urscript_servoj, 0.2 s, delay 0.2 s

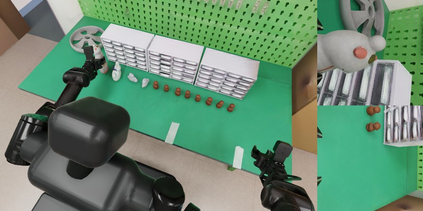R joints 131 -72 -92 -108 -90 1 1, 395 -562 194, 76 2 -64, 3 -100 0, 53. L joints -22 31 -5 -72 38 28 19, 649 499 136, 84 34 -42, 38 -93 0, 60. Camera -16 -218 1040, 46 20 -87, 39 -92 0
servoj([2.2922, -1.2643, -1.6136, -1.8774, -1.5654, 0.0117, 0.0252]) # right
rq_move(129) # right
servoj([-0.3876, 0.5460, -0.0806, -1.2513, 0.6643, 0.4845, 0.3303]) # left
rq_move(113) # left

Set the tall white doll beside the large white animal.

rq_move(127) # right
servoj([-0.3916, 0.5347, -0.0916, -1.2141, 0.6534, 0.4600, 0.3185]) # left
rq_move(211) # left
